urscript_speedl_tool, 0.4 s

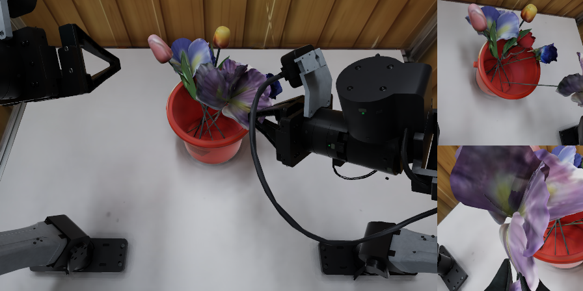R 56 383 236, -70 49 51, 70 35 62, 7. L -174 301 255, 44 69 58, 89 -42 -17, 98. Camera 719, 0 90 44, 100 0 0

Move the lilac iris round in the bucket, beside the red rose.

speedl(in_tool([-0.091, 0.012, -0.062, 0.13, 0.28, -0.32]), a=5) # right
rq_move(255) # right
speedl(in_tool([0.000, 0.000, 0.000, 0.00, 0.00, 0.00]), a=5) # left
rq_move(0) # left
